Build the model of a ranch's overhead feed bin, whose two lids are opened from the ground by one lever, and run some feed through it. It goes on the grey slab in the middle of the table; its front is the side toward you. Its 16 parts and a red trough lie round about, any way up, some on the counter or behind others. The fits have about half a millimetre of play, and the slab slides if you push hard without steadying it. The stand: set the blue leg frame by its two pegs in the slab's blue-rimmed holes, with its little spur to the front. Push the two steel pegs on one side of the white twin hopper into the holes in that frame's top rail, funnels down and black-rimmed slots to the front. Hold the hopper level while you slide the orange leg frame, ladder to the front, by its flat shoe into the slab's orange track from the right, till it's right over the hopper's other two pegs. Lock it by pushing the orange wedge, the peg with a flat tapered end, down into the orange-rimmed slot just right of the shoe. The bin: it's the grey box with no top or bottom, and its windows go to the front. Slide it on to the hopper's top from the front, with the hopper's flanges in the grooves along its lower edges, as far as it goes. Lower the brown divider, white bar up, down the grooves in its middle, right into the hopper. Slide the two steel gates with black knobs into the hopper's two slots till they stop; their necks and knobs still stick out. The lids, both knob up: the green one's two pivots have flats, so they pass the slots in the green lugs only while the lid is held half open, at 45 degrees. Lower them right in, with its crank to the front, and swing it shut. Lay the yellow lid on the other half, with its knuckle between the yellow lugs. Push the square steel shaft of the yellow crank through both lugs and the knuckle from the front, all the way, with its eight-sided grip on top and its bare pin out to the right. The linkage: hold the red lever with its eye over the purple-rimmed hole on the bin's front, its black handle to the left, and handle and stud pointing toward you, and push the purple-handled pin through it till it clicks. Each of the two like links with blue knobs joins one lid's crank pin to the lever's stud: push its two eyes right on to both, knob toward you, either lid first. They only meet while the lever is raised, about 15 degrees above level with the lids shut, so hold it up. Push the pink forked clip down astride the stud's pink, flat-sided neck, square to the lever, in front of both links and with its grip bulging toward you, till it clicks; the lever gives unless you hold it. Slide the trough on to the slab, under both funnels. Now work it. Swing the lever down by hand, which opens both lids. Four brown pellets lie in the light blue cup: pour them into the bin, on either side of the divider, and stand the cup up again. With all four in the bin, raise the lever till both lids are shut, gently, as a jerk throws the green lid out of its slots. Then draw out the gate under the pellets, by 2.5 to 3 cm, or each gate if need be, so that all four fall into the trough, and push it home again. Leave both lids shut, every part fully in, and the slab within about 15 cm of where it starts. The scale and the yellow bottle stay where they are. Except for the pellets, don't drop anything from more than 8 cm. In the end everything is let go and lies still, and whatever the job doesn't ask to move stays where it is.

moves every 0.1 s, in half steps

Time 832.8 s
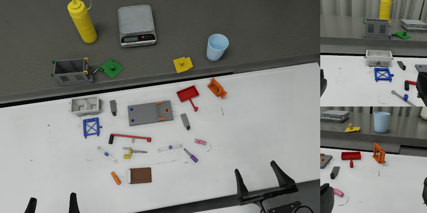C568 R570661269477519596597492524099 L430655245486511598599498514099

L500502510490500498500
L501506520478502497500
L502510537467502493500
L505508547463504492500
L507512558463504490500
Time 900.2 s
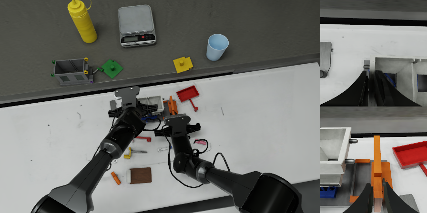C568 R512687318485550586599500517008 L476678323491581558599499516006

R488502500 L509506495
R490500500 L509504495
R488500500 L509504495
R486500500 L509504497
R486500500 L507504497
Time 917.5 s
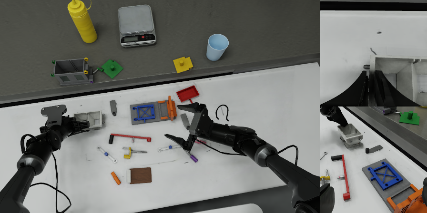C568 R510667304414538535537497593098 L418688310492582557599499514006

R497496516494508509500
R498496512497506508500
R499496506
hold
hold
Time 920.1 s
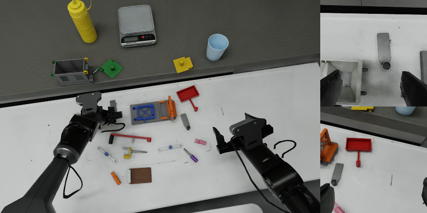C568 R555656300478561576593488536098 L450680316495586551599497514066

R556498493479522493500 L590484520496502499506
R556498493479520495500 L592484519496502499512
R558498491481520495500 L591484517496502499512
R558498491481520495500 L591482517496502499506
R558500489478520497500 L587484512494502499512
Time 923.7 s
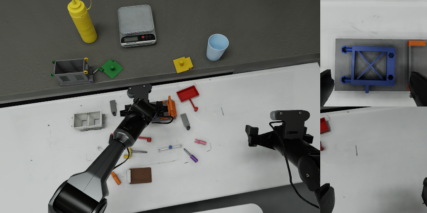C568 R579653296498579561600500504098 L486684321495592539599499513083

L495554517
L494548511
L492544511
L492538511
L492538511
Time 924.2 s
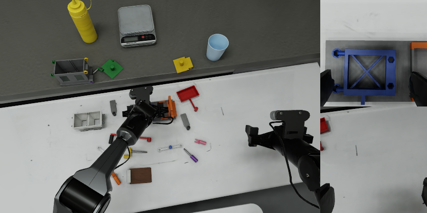C568 R579653296498579561600500504098 L487691322496592539599499513083

L492530509
L492526509
L492526511
L492526511
L492524511
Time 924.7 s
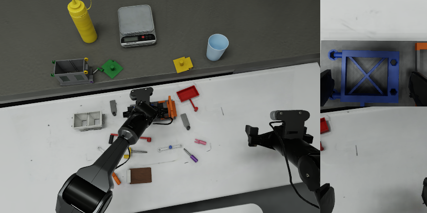C568 R579653296498579561600500504098 L486694323495592538599500513083

L492522511
L492516511
L492512509
L494510509
L495510507
L495508507
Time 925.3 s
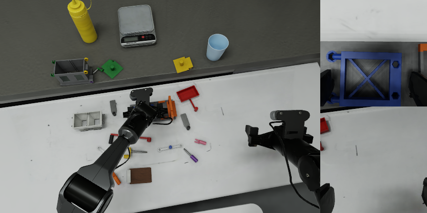C568 R579653296498579561600500504098 L486696323495592538599500513083

L495508507
L495506505
L497504504
hold
hold
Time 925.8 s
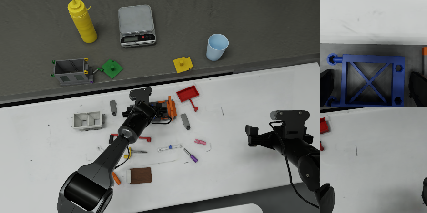C568 R579653296498579561600500504098 L485697324495592539599499514083

hold
L500500500500500500460
L500500500500500500460
L500500500500498500460
L500500500500500500460
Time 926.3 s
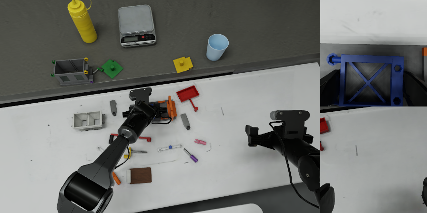C568 R579653296498579561600500504098 L485697324495592539599499514066

L500500500500500500460
L500500500500500500460
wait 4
R472496496508492503493 L500490500
R445492491515482506493 L498480500
R421488487525474510488 L498466498
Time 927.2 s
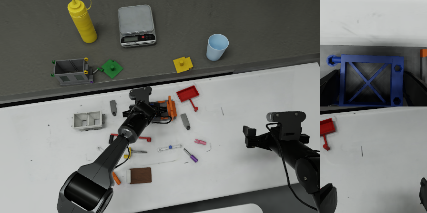C568 R574652295493577564600501510090 L485696325495592539599499515066

R411484486530472515491 L497456493
R435486490524480512495 L497460491
R435484492526480514490 L497446481506498491490
R425482488530478517491 L497434469511498483490
R439484490524482514495 L499446471510498485490
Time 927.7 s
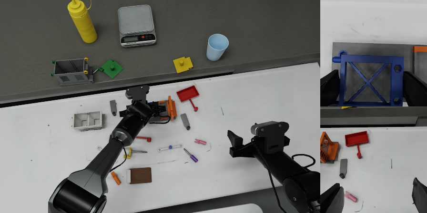C568 R559651293476565572596507526076 L485687322498591542599495515066

R435480492525480518490 L499444471516496478490
R429478491527480523490 L499444465519494473490
R438480492525482518495 L500456472514494476490
R435476490525482520491 L502454476516494474490
R429474489527482523491 L502454474519492473490
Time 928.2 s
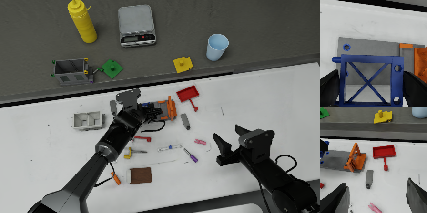C568 R546649290459552575591513540061 L484676316509585552597480517066

R435474490525484522495 L502462476516492474490
R431472491524484524490 L503462478519492473490
R427472490523484524491 L503462480519494471490
R427476490521486524495 L503466482519494473490
R425476490519488523492 L505464485519494473490
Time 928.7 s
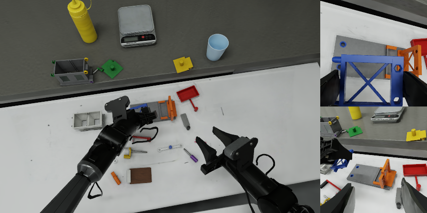C568 R530645287443535574582520554048 L483668311519576562591463518066

R423476490521488524492 L505464485521492471490
R425474490521490522500 L505464485521492471490
R423472488521490522500 L504464486521492471490
R419468485521492522500 L504464486521494471490
R417464485521492522500 L504464486521494471490
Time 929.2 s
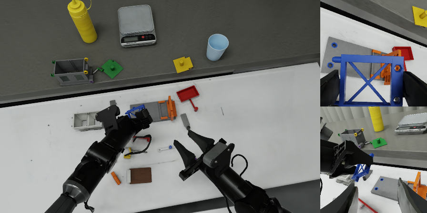C568 R514644284433522571574525562043 L482660306527564572583447516066

R417454487523494522500 L504464488521494471490
R417446487525496522500 L504462490521494473490
R418444483525496522500 L504462490521494471490
R441450487521496520500 L503472494518494477490
R442454485520496517500 L504464490521494473490
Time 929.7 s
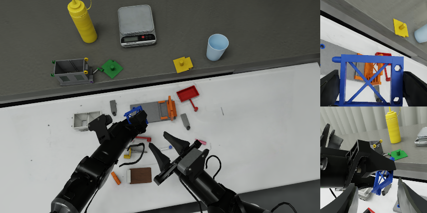C568 R498641282430511570570526566043 L482654303532553579575435513066

R434458479520496517500 L503454484525494468490
R450460482518496515500 L502440478530494462490
R476460488514498512500 L500434476533494459490
R495460493513500510500 L502452486525494470490
R501458494513500510500 L504458488523496473490
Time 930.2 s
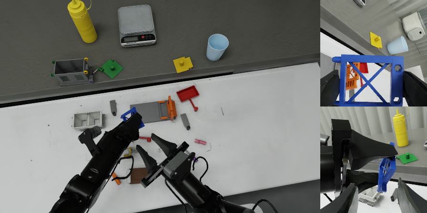C568 R490641281429507570569526568043 L480644298537533587561421504066

R501460492513498510500 L504460486522498475490
R501458492513498510500 L502460486522498477490
R499464492511498508500 L504466490520498479490
R499472494509498506500 L505470495515498482490
R501480496505498505500 L505476497512498486490
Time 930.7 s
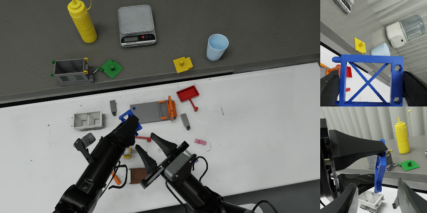C568 R490638280429501570568525569043 L480637294539520590551414496066

R500488498 L505478497512498488490
R502496498 L505482497512498488490
L502482498512500488490
L502482498512500490490
L502484500512500490490
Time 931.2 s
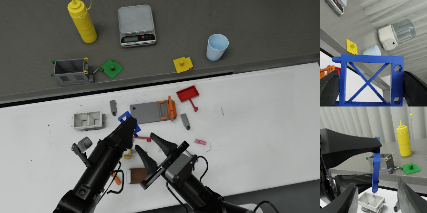C568 R490636280428499569567525570043 L480633292540513591546411493066

L503490505509498493490
L503496507507498495490
L505498509507498497490
L505500509507500497490
L505500509507500497490
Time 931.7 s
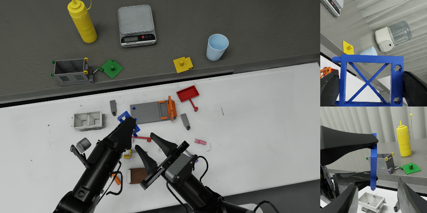C568 R490636280428499569567525570043 L480631291540510591544411490066

L505502509
L505506507
L504504503
L502502502
hold
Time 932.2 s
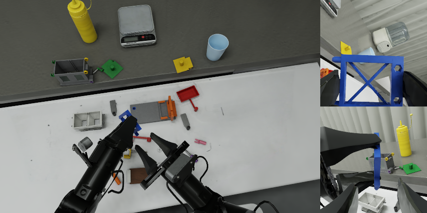C568 R490636280428499569567525570043 L480632292540508591544411489066

hold
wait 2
R492500513498500500486
R484500524498500500486
R475500528498498500492
R468502525
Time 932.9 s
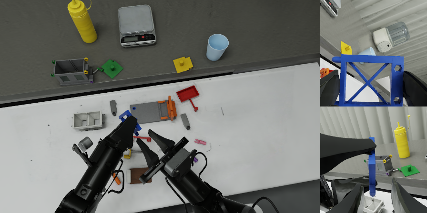C568 R489635283429499570568526569029 L480632292540508591544411489066

R473504516
R475504514
R477502515
R477502515
R478502513
